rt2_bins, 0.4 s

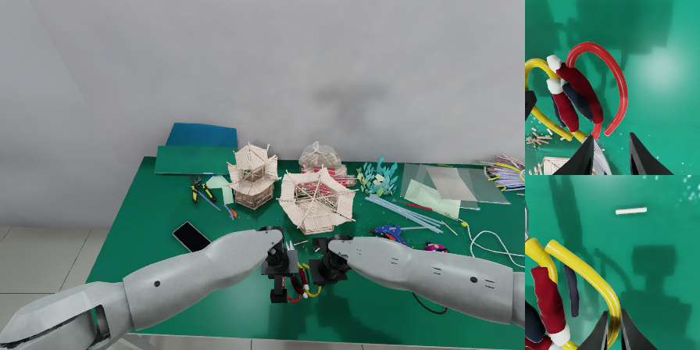R 479 -121 83, 4 9 -99, 10 -99 -9, 10. L 483 -6 129, 4 -21 -98, 6 98 -21, 28. Base. Camera 159 59 909, 69 0 -73, 0 -100 0

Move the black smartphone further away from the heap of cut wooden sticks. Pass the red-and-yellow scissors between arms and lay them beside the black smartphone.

0 128 128 128 128 128 128 255 127 125 121 129 128 127 177 128 128 128
